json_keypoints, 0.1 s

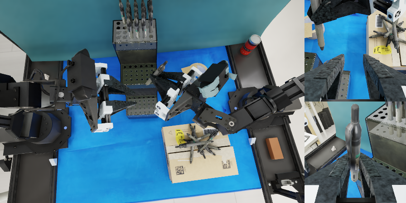R 38 -10 390, 72 69 -9, 66 -71 -24, 8. L -13 56 384, 4 -87 -50, -100 -5 1, 22. Camera -146 18 779, 29 -3 -96, -11 -99 0
{"right": {"points": [-48.3, -93.2, 400.9, 28.6, -0.4, 393.3, 46.8, -20.1, 386.8]}, "left": {"points": [-18.6, 159.8, 443.9, -34.1, 54.6, 384.6, 7.4, 56.9, 384.3]}}

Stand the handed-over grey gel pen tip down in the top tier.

{"right": {"points": [-20.7, -93.3, 418.7, 60.7, -6.5, 400.3, 73.4, -21.5, 396.7]}, "left": {"points": [-24.3, 168.2, 438.0, -35.3, 62.4, 378.5, 7.5, 66.7, 378.5]}}
